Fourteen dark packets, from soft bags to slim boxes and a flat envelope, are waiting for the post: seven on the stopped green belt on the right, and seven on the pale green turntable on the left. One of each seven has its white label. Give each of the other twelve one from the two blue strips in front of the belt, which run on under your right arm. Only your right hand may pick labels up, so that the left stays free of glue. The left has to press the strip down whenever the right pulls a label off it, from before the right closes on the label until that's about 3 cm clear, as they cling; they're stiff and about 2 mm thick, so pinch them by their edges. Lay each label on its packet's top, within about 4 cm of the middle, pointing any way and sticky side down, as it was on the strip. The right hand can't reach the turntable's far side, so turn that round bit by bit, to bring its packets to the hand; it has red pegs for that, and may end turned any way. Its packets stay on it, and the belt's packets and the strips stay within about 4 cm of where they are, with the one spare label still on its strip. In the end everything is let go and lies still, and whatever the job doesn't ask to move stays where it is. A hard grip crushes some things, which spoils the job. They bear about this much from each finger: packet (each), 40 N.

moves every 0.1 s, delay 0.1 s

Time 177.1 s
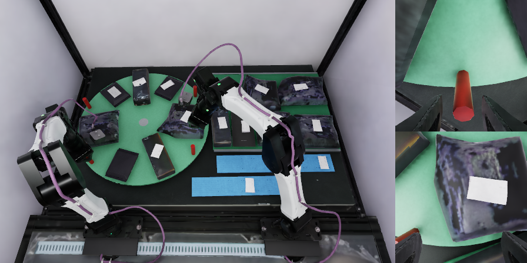C559 R496707386458590513533501595069 L393722355502600503567500426035

R517480484506494508500 L500506500499500499477
R522485477504494507500 L500505499499501499485
R524483474505493507500 L500505499499501499494
R523481475506493507500 L500505499499501499494
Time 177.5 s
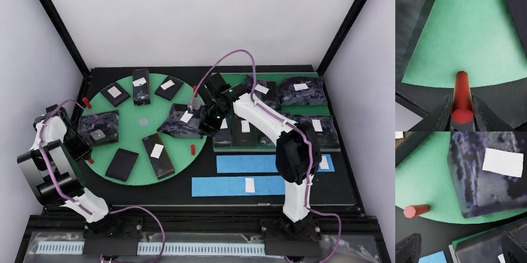C559 R504707378457589511529502596069 L393723355502600502567500426017

R523483474505492507500 L500505499499500499494
R525485473504492507500 L506505494500499499504
R525487472504492507500 L511505489500497499500
R527490470503492506500 L517505484500495498500
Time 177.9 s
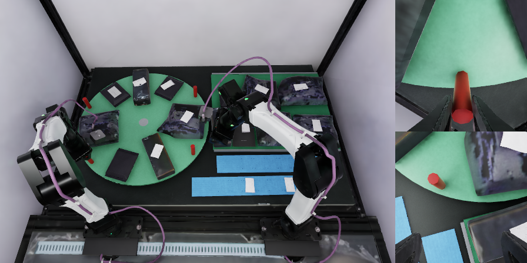C559 R513704369454588510524501597069 L393723355502600502568500426017

R517490479503493506500 L515505485499496498500
R517491478503493505500 L522505481499495498500
R519493474501493505500 L529505476499493498500
R527497466500493504500 L538505470500491497500
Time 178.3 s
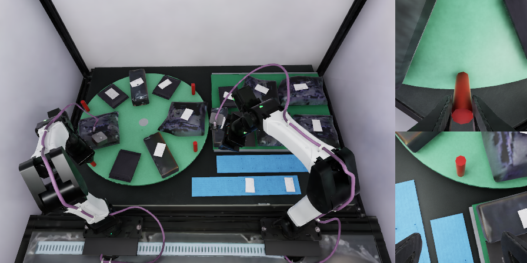C559 R520703362452587510519499598069 L397723352503600505572501430017

R522494471500494504500 L534505474499493497500
R521493471500493504500 L537504476499495496500
R522495468499492504500 L541504477498496496500
R527499463498492504500 L548504475499497496500
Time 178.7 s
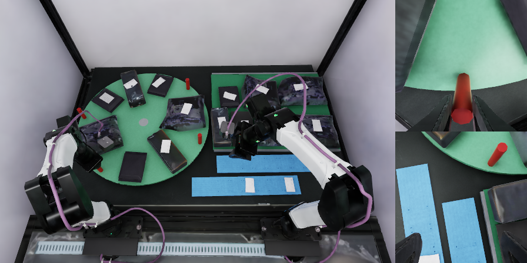C559 R527702354450586510516498599069 L404723347503600509578503438018

R522498468498493504500 L542504478498499495500
R519501468498492504500 L545504480499499494500
R518506469498492504500 L547503483499498494500
R522512465497492503500 L554504482500497494500
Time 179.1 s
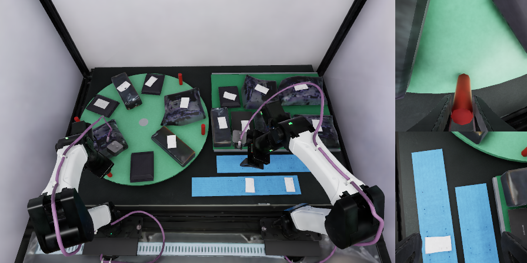C559 R536702345449586507511498599069 L415723341502599511582504444018

R515508473498493504500 L544503485500498494500
R510515477498492504500 L543503489500496494500
R507524480498492505500 L542503492500494495500
R510535479498493504500 L549503492501493496500
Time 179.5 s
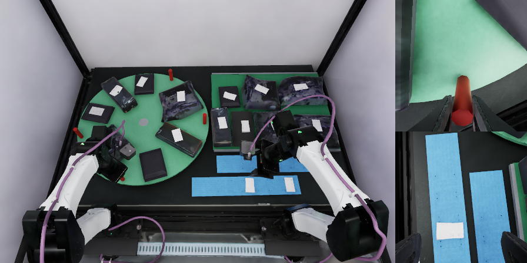C559 R543707338449586503506500600069 L428723337505599512584502445017

R506525487500494505500 L538503495502494496500
R501524495503494505500 L536503498501492497500
R498527501504494506500 L536502500500491498500
R498538500503495506500 L543502502500491500500
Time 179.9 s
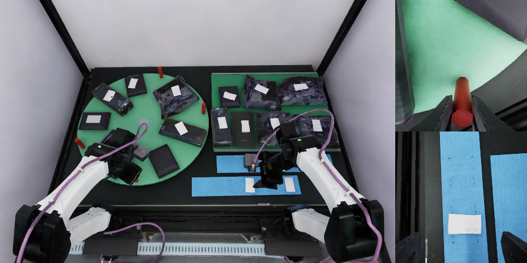C559 R546717332449586498501504600069 L441723336508599514585501447016

R498530501502496505500 L534501502500494500500
R496521505503497505500 L536501505500496499500
R494514509505498506500 L538501508
R494516507503499505500 L545501511500498500500
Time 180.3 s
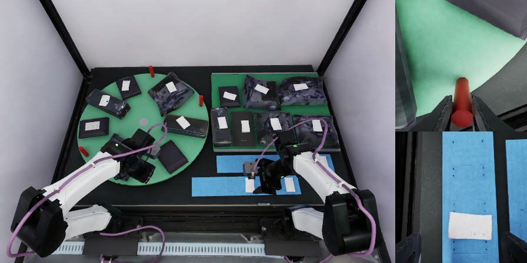C559 R547727331449586496498504600069 L451723337507599515589501455017

R495513503501500505500 L538500510
R495510504501500505500 L539500513502500499500
R495509504502500505500 L539501516502500499500
R495511502501500505500 L543501518
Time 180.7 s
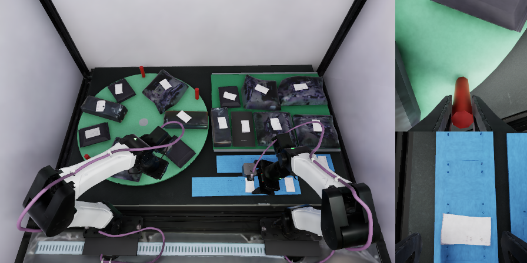C559 R547731331449586497497502600069 L460723340506599513591500458017

R496509501500500505500 L539499517503502499500
R496506501500500504500 L535499518505503498500
R495503502500500505500 L528501516505502498500
R496503501500500504500 L528500516505503498500
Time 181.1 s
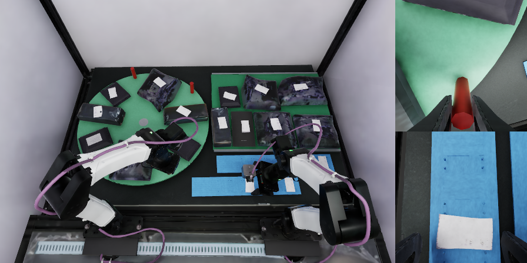C559 R547734332449586498497501600069 L470724344505599512593500462017

R496503499499500504500 L528500517505504498500
R496502499499500504500 L526500516505504498500
R496502499499500504500 L524500515505504498500
R496502498499500504500 L522500514506504498500
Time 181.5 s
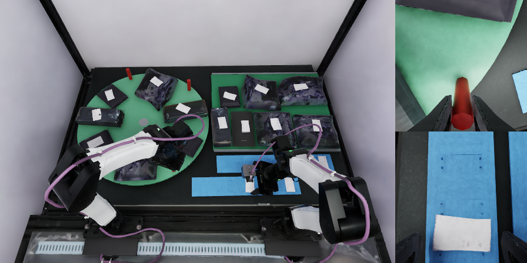C559 R547735332448586498497500600069 L475724347505599512593500464017

R496502498499500504500 L521500514506505498500
R496502498498500504500 L521500514506505498500
R496501498498500504500 L519500513506505498500
R496502498498500504500 L517500511505505498500
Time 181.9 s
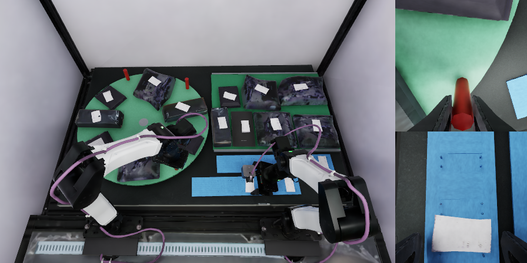C559 R547736332448586499497500600069 L477724349505599513594500465017

R496503498499500504500 L515500509505505498500
R496503498499500504500 L514500508505505498500
R496502498499500504500 L513500508505505498500
R496500499499500504500 L513500508505505498500
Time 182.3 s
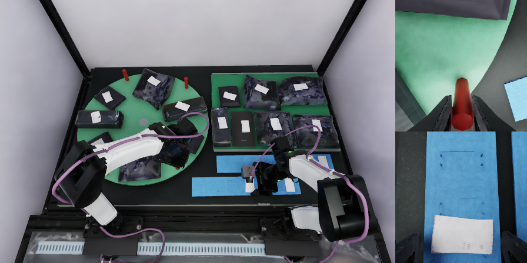C559 R547737332448586498497500600069 L478724349505599513593500464017

R496500499499500504500 L513500508505505498500
R496500498498500504500 L513500508505505498500
R496500498498500504500 L513500508505505498500
R497500498498500504500 L513500508505505498500
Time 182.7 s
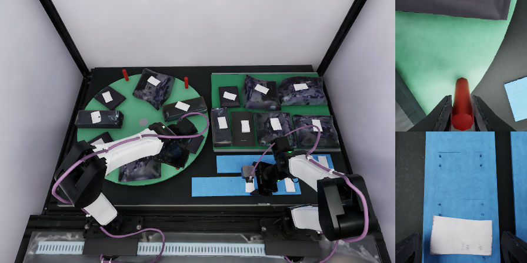C559 R547737332448585498497501600069 L478724349505599513593500464017

R497499499499500503500 L513500508505505498500
R498499499 L513500508505505498500
L513500508505505498500
L513500508505505498500
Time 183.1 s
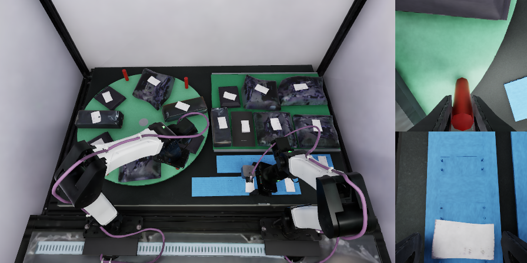C559 R546737332445584497498502600069 L478724349505599513593500464017

L513500508505505498500
L513500508505505498500
L513500508505505498500
L513500508505505498523
L513500508505505498523
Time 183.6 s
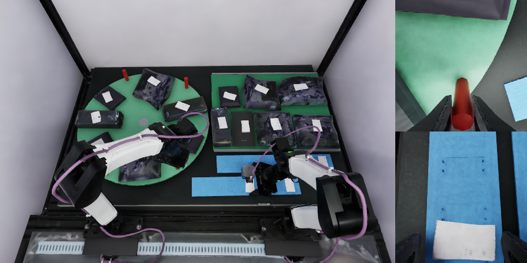C559 R546737332445583497498502600069 L478724349505599513593500464017

L512499507505504499518
L507494505504502499500
L502493504503501500500
L499493503
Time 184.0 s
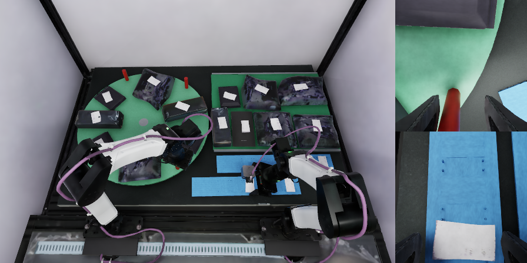C559 R546737332445583497498502600069 L482726351507599516592500460040

L500478503
L501463502
L501450501
L498459497
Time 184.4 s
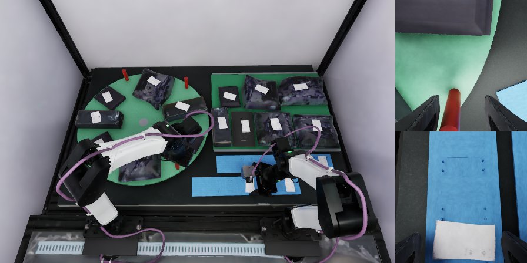C559 R546737332445583497498502600069 L483721352507598518592501460040

L504465487502504499500
L512471480504509499500
L517474480505510498500
L525476482508513495489
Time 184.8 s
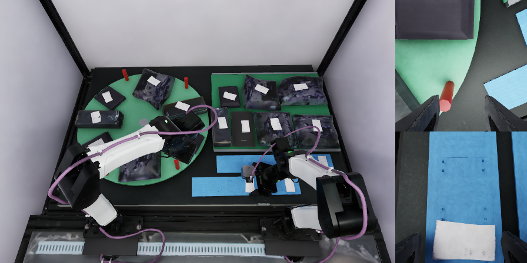C559 R546737332445583497498502600069 L486711350510597521589501455040

L528481484511515493489
L533487483512518491483
L538491482514520489490
L537498483513520489485
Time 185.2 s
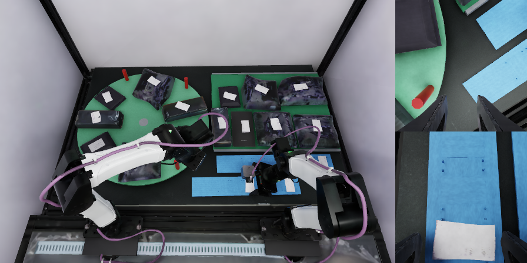C559 R546737332445583497498502600069 L496706344520594527580500440023

L538501485513520488491
R501501501 L539505487513520486490
R500501502 L539509487512520484500
R500502502 L537517488511520483491
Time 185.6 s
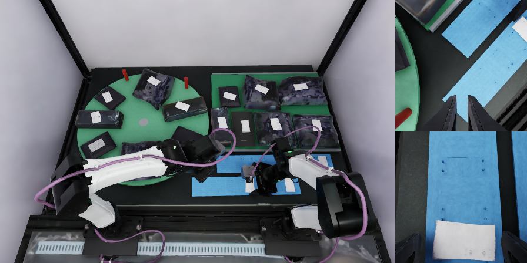C559 R546737332445583497498502600069 L506709338534589531565501424007

R500503502 L537521489510520482500
R500503502 L532515492508517483500
R500504501 L530518493507516484500
R500505501 L529525494505515484500
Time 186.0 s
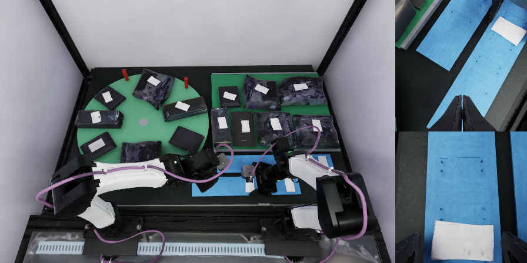C559 R546737332445583498498501600069 L512717335548582531552502414000

R501506500 L526537492504515485500
R501505500 L520529492502512489500
R501505500 L517523495502509490500
R500505500 L517515499502505490500
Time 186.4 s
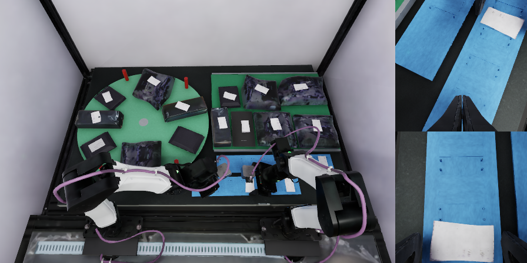C559 R546737332445583498498501600069 L515729333556578529543502410000

R500505500 L513519499501504491500
R500506500 L506524497499503495500
R501506500 L504520497499502495500
R501506500 L505513498499502495500
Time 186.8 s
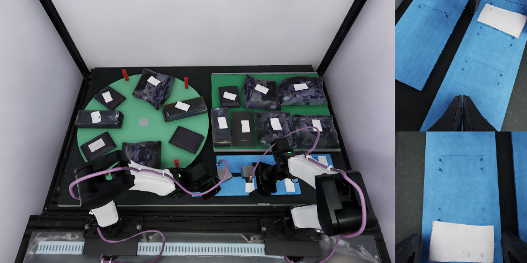C559 R546738332445583498498501600069 L518736333560575528540503408000

R501505500 L505508498499502495500
R500504500 L502507497499502496500
R500504500 L499508495499502497500
R500504500 L497510494498501498500
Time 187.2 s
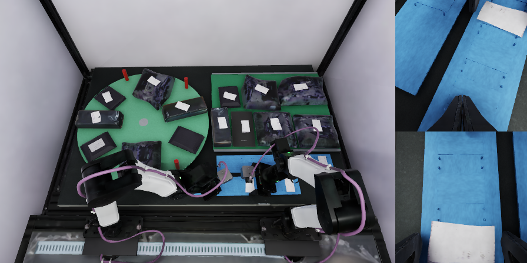C559 R546739332445583498498501600069 L519738334562573529540502408000

R501504499 L496512494
R501504499 L495512495
R501503499 L495512495
R501503499 L494512494
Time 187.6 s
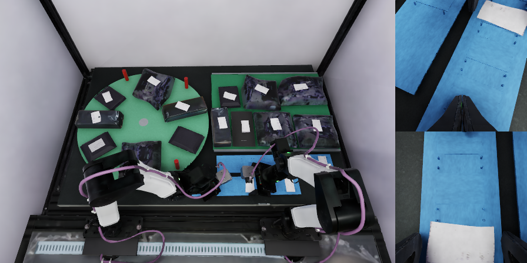C559 R546739333445583498497501600069 L519739334564571529539502408000

R501503499 L494512494497501501500
R501503499 L493512494497501501500
R501503498 L493512494497501502500
R502503498 L493512494496501502500
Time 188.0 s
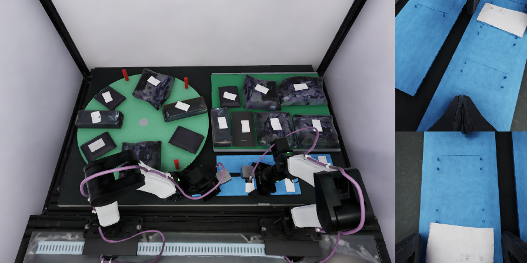C559 R545739333444583498497501600069 L520739334565570530540502408000

R502503498 L493512494496501503500
R502503499 L493511494496501503500
R502503498 L493511493496501503500
R502503498 L493511493496501504500
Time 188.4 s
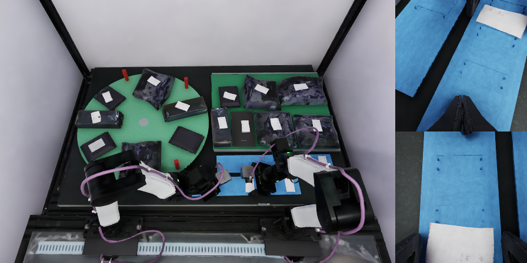C559 R545739333444583498497501600069 L520739334566569530539502408000

R502503498 L493511494496501504500
R502503498 L493511494496501504500
R502503498 L493510494496501504500
R502503498 L494509494497501504500
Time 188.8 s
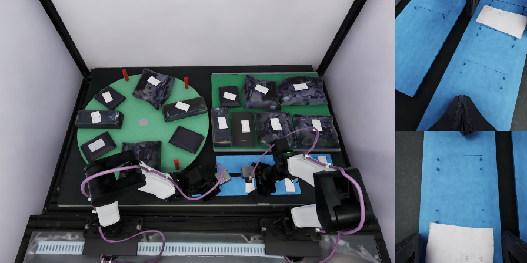C559 R545739333444583498497501600069 L520739334567568530539502408000

R502503498 L494509495497501504500
R502503498 L493510495498501504500
R502503498 L493509495498501504500
R502503498 L493510495498501504500
R502503498 L493509495498501504500
R502503498 L493509495498501504500
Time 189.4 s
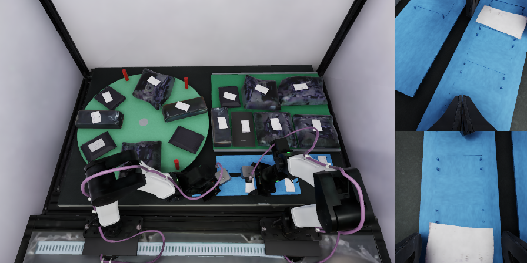C559 R545739333444583498497501600069 L520739334567568529539501408000

R502503498 L493509495498501504500
R502503498 L493509495498501504500
R502503498 L493509495498501504500
R502503498499500499483 L493509495498501504500
R502503498499500499483 L494509496498500504500
R502503498499500498488 L494509496498500504500
R503503499499501498495 L494509496498500504500
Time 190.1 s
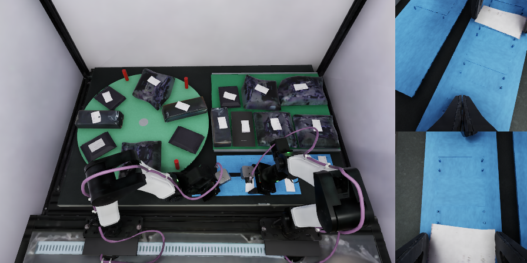C559 R545739333444583497496501600057 L520739334567568529539501408000

R503503499499501498495 L494509496498500504500
R503503499499501498495 L494509496498500504500
R503501499499501498505 L494509496498500504500
R504498499 L493509496498500504500
R504495499 L493509496498500504500
R504492499 L494509496498500504500
R504478500 L494509496498500504500
R504465500 L493509496498500504500
R503466501 L493509496498500504500
R502475501 L493509496498500504500
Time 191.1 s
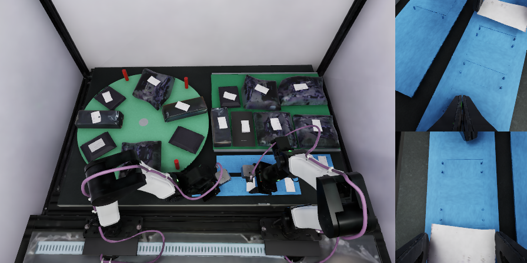C559 R546736332445583497496501600057 L520739334567568529539501408000

R502488496 L493509496498500504500
R502493496 L493509496498500504500
R501493500 L493509496498500504500
R501493502 L493509496498500504500
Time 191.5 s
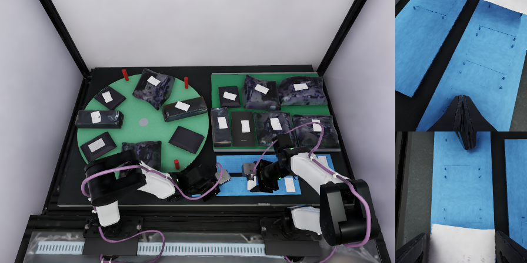C559 R546732332445584497497502600057 L520739334567568529539501408000

R501493503 L493509496498500504500
R500494504 L493509496498500504500
R500496502 L493509496498500504500
R499498501 L493509496498500504500
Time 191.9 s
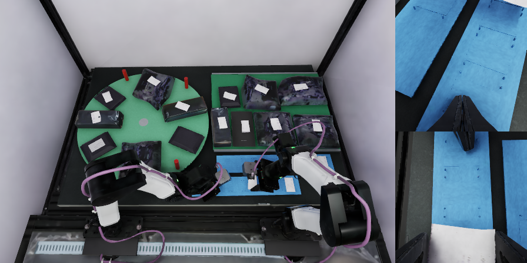C559 R546731332445584497497502600057 L520739334567568529539501408000

L493509496498500504500
L493509496498500504500
L493509496498500505500
R497476504 L493509496498500504500
R495453508 L493509496498500504500
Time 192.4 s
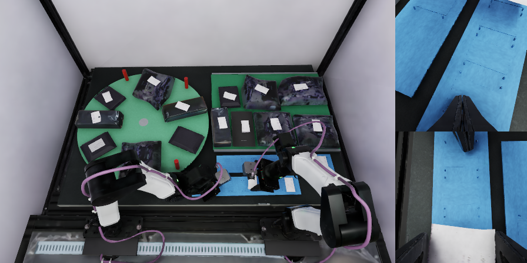C559 R546730332445584497497502600057 L520739334567568529539501408000

R488435517 L493509496498500504500
R483433520 L493509496498500505500
R478457518494500500500 L493509496498500505500
R476480519491501499500 L493509496498500504500
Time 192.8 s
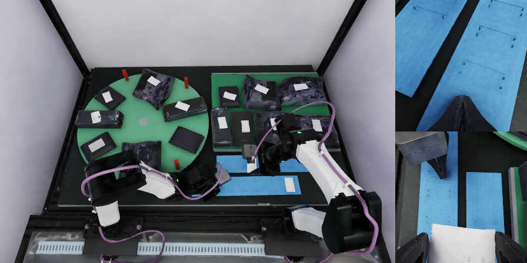C559 R543711341444583505497492600057 L520739334567568529539501408000

R476496522490502499500 L493509496498500504500
R481501518492502499500 L493509496498500505500
R478500523496502499500 L493509496498500505500
R474501525 L493509496498500504500
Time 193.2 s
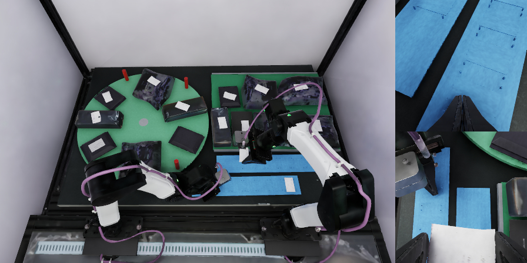C559 R536705349444583498496500600057 L520739334567568529539501408000

R467503532 L493509496498500504500
R473504528 L493509496498500504500
R469504525 L493509496498500505500
R464503521 L493509496498500504500
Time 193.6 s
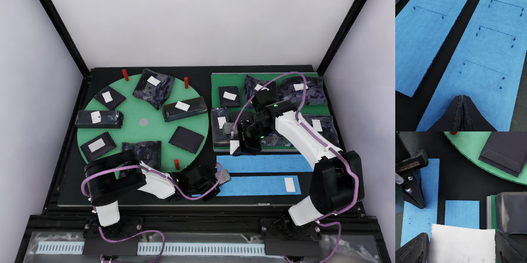C559 R528705356445583496496502600057 L520739334567568529539501408000

R456502521 L493509496498500504500
R451503518 L493509496498500505500
R451504515501503501500 L493509496498500505500
R453503512501504501500 L493509496498500504500
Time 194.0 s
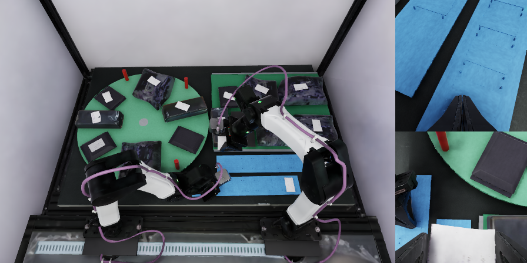C559 R516705360445584496495502600057 L520739334567568529539501408000

R452502510502504502500 L493509496498500504500
R451502509502504501500 L493509496498500505500
R452502507502503501500 L493509496498500505500
R450502506502503501500 L493509496498500504500
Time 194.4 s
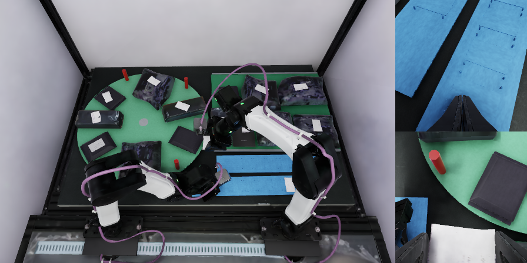C559 R505705361445584496495502600057 L520739334567568529539501408000

R450503504502503502500 L493509496498500504500
R448503503502504502500 L493509496498500504500
R460503504502503502500 L493509496498500505500
R459502504502503502500 L493509496498500504500
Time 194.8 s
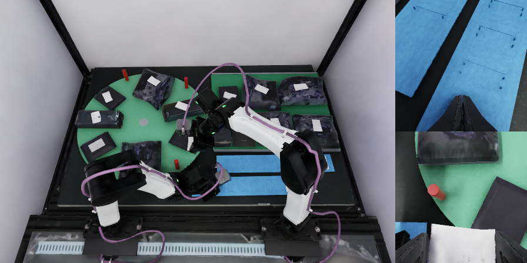C559 R491706360445584496495502600057 L520739334567568529539501408000

R457502504502504501500 L493509496498500505500
R450501502502503502500 L493509496498500505500
R445503499502502502500 L493509496498500504500
R446504497501502502500 L493509496498500504500
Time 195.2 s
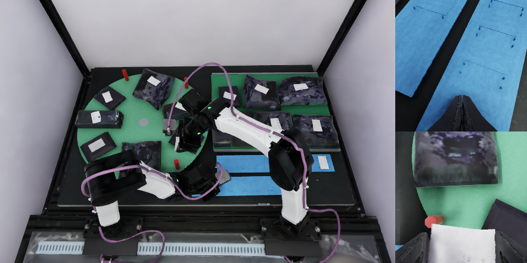C559 R478706359445584497496501600057 L520739334567568529539501408000

R447503500501503501500 L493509496498500505500
R458503501501503501500 L493509496498500505500
R459507499501503501500 L493509496498500505500
R460512496500503500500 L493509496498500505500
